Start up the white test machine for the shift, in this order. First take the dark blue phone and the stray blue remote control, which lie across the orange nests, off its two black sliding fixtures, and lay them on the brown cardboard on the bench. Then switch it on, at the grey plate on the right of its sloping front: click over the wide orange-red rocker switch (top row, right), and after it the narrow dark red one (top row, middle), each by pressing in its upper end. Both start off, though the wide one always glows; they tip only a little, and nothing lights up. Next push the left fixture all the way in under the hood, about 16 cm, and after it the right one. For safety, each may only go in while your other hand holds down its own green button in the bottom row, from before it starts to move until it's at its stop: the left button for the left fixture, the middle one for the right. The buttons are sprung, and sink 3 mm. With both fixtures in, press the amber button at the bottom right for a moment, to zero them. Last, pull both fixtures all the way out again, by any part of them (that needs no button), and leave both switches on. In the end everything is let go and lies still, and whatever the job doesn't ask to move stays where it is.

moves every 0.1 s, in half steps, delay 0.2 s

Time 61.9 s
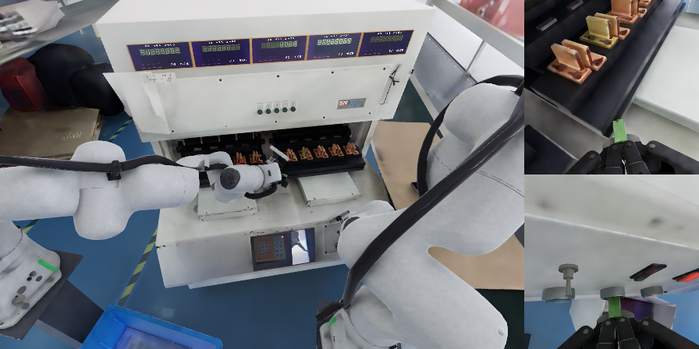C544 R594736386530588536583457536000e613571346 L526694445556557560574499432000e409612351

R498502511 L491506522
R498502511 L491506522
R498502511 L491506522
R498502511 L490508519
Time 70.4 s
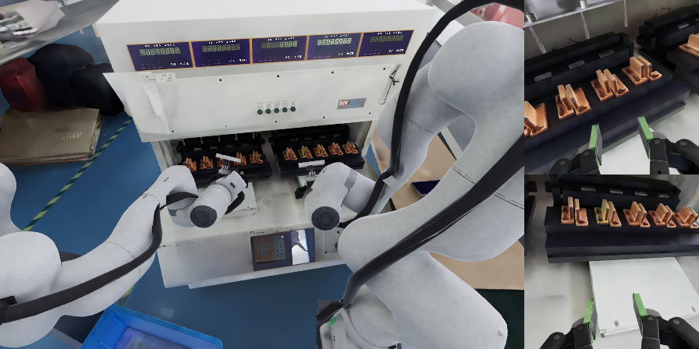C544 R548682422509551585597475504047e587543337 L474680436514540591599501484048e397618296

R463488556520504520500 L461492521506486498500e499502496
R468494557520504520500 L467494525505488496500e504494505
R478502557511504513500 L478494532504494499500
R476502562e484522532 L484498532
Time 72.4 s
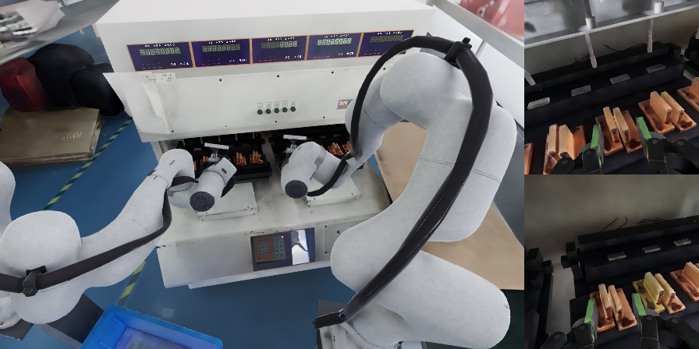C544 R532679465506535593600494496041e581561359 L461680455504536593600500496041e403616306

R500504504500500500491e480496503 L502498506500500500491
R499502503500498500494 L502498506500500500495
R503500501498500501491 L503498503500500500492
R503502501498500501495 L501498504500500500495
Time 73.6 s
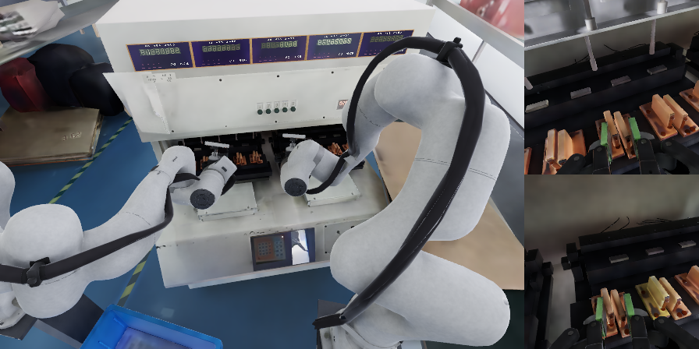C544 R532679467506536593600493496025e579561360 L461680456504537593600500496026e404615308

L500498504
L500498504
L500498504
L500498504
L500498504
L500498504
L500498504
R502502495 L501498497
R504502488 L503498490
R505502475 L504498477
R509502460 L507498461
R511502443 L511498443
R512502436 L513498431
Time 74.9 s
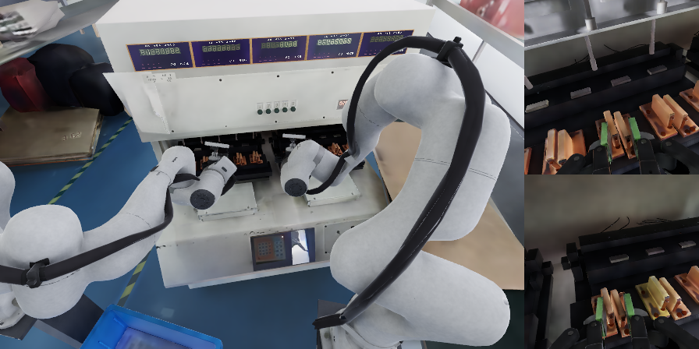C544 R532679466506536593600493496025e579560359 L461680455504536593600500496026e403615307

R514502433 L512498427
R512502434 L512498429
R511502432 L511500432
R513500431 L511500432
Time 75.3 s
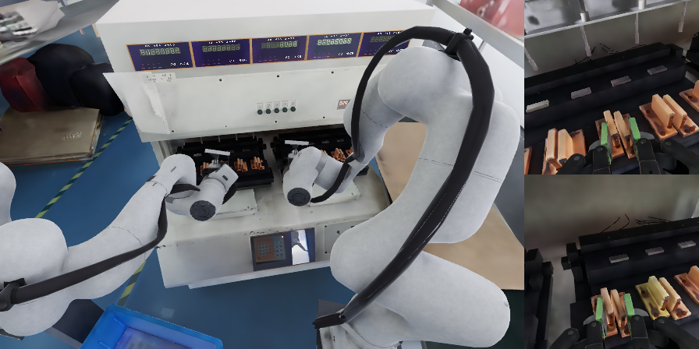C544 R533679456506536593600493496025e579556356 L462680445503536593600500496026e399614299

R513500431 L511500432e475474462
R511500432 L510500430e476470464
R511500436 L510500434
R511500438 L509500437
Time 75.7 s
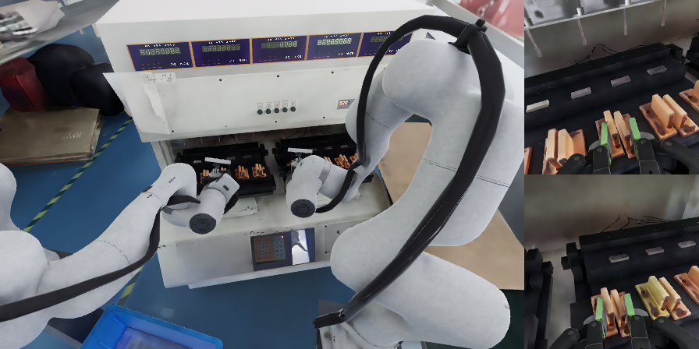C544 R535679445506536593600493496025e578552352 L464680434504536593600500496026e395613292

R510500445 L509500443
R507500450 L507500449
R506500459e514492486 L506500457
R505500462e517496489 L505500462
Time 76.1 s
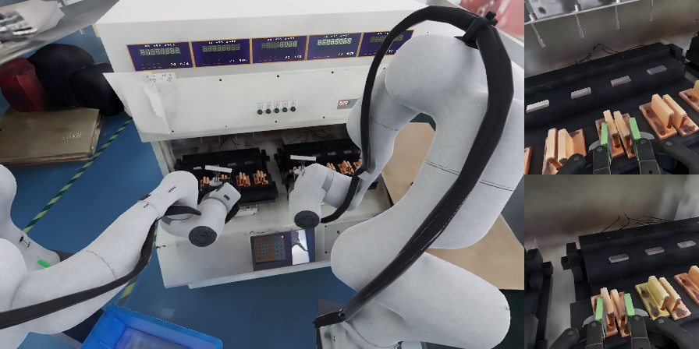C544 R537679436506536593600493496025e577548348 L466680424504536593600500496026e392610288

R505500466 L505500466
R506500470 L505500466e490478489
R505500473 L504500471e493478492
R504500475 L504500475
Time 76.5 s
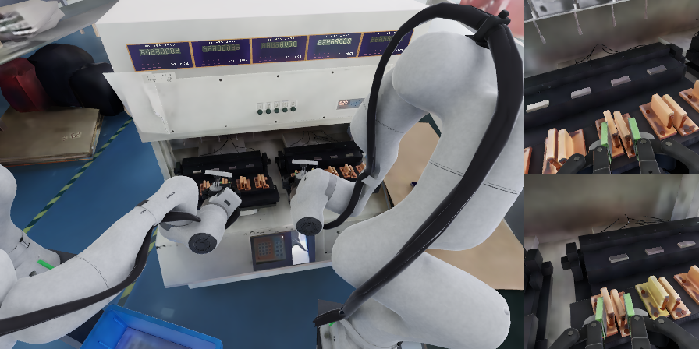C544 R538679431506536593600493496025e579548347 L467680420504536593600500496026e390609285

R504500477 L501500480
R503500480e517500494 L501500480
R503500480e519502495 L502500478
R504500482 L502500478
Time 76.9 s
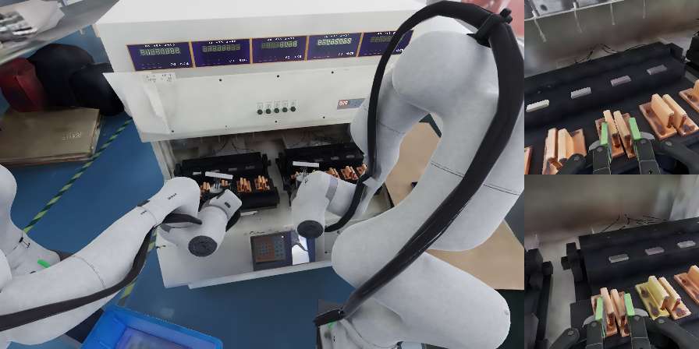C544 R538679429506536593600493496025e579547346 L467680418504536593600500496026e389607285

R502500482 L502500478
R502500482 L502500478
R504500482 L502500478e494482496
R503500480 L502500478e494480496
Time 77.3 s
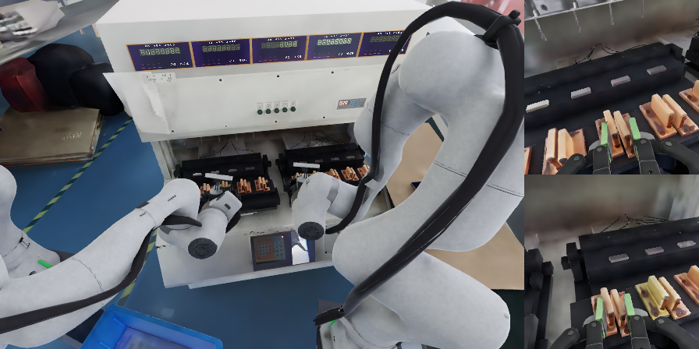C544 R538679428506536593600493496025e581547346 L467680416504536593600500496026e389607284

R503500480 L501500480
R503500480e512498493 L501500480
R502500482e513500495 L502500482
R503500484 L502500482
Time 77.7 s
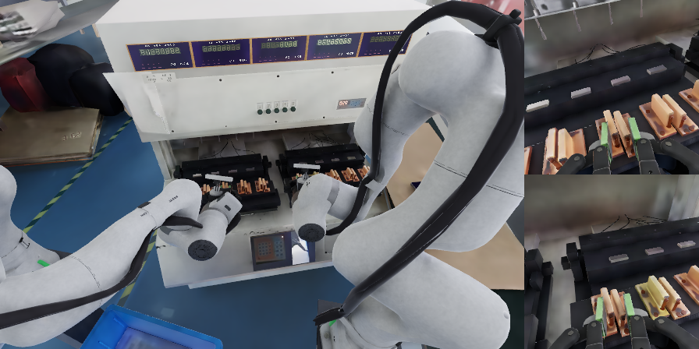C544 R538679427506536593600493496025e581547346 L467680415504536593600500496026e389605284

R501500487 L502500482
R501500487 L502500482
R501500487 L502500482
R501500487 L502500482
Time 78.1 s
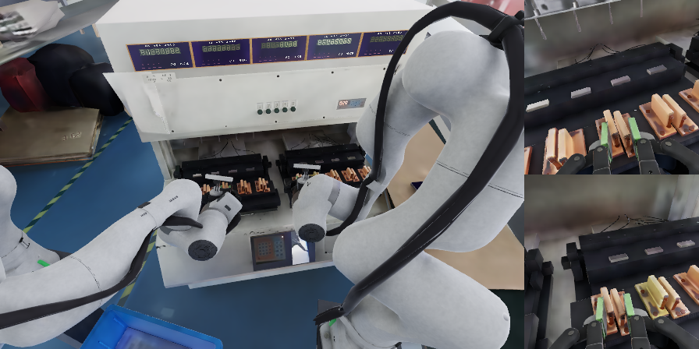C544 R538679426506536593600493496024e582547345 L467680415504536593600500496026e388605284

R501500487 L502500482
R501500487 L502500482
R501500487 L502500482
R501500487 L502500482
R501500487 L502500482
R501500487 L502500482
R501500487 L502500482
R503498486501500502523 L502498482500502500523
R503496484501500502523 L502496482500502500523
R503494484500500500523 L502494482500502500523
R499490492500500500517 L495490493500498500514
R497476497500500500508 L499476498
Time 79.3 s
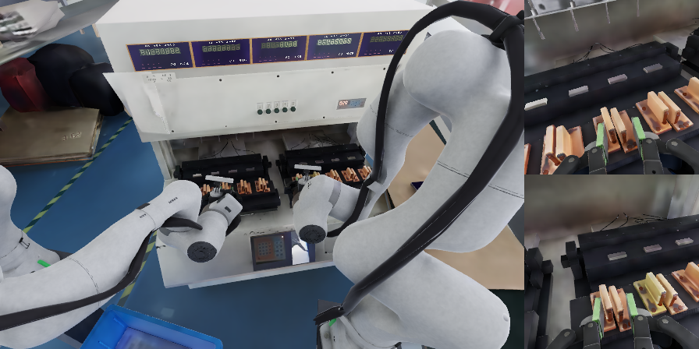C544 R539679425506536593600494496035e582547345 L468679413505536593600500495039e388605284

R500466494 L500464496
R502444489e471450432 L498444490
R500436487e453442413 L497436491
R502460489 L497460492
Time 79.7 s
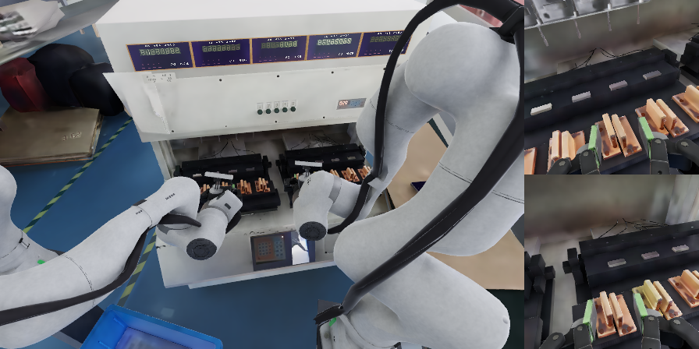C544 R539674425506536593600494496048e579542339 L468674413504536593600500496049e387602283

R499488492 L498488494
R500504494 L497506499
R503504497
hold
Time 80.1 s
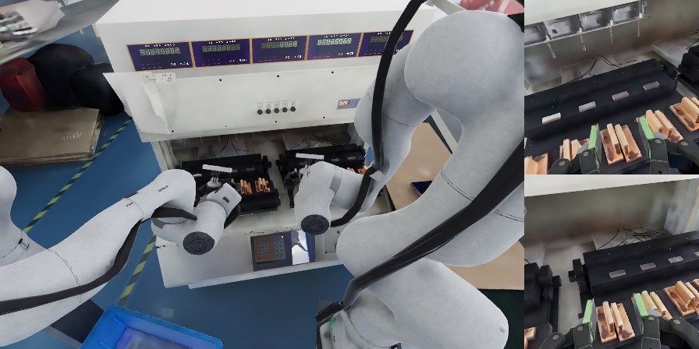C544 R539667424506536593600494496048e573536330 L468668412504536593600500496049e385597282

hold
hold
hold
hold
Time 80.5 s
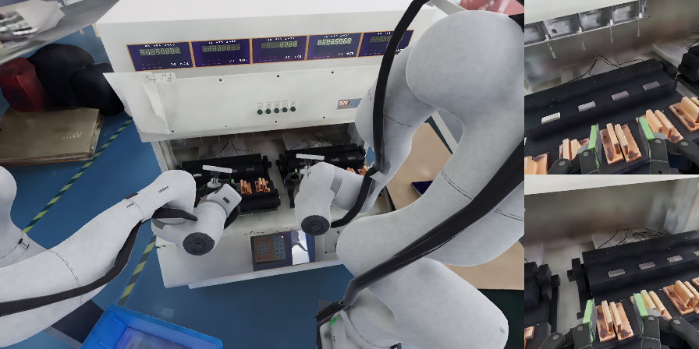C544 R539667423506536593600493496048e573536330 L468668412504536593600500496049e385597282

hold
hold
hold
hold
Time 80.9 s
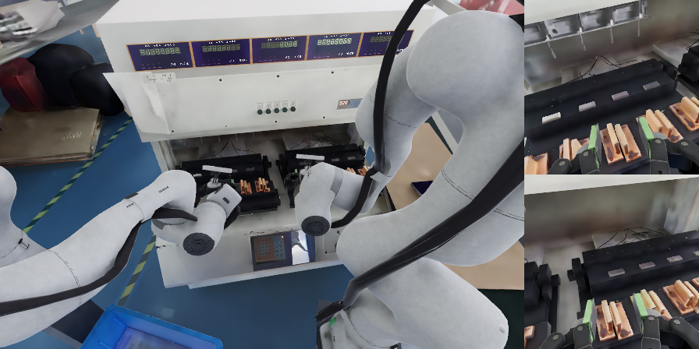C544 R539667423506536593600493496048e574536330 L468668412504536593600500496049e385597282

hold
hold
hold
hold
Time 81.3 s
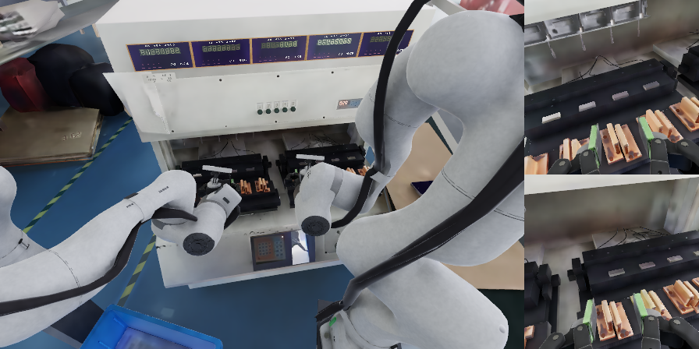C544 R539667423506536593600493496048e574536330 L468668412504536593600500496049e385597282

hold
hold
hold
hold
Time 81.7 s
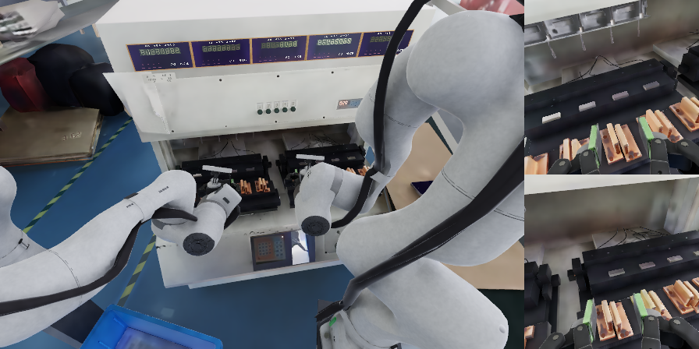C544 R539667423506536593600493496048e574536330 L468668412504536593600500496049e385597282

done
